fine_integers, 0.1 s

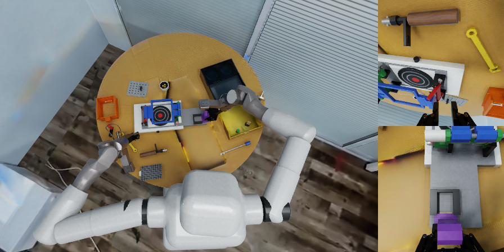R 477 -58 59, -4 50 -86, 100 8 0, 29. L 359 320 136, 51 -15 -84, -6 97 -21, 20. Camera 38 52 1227, 31 -1 -95, -2 -100 0
47659,-5799,5862,-18432,-19908,-4959,2946,35892,32027,13596,-1598,25944,-2583,1968

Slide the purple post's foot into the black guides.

47548,-5190,5774,-18388,-19913,-4939,0,35905,32038,13617,-1602,25935,-2556,2069
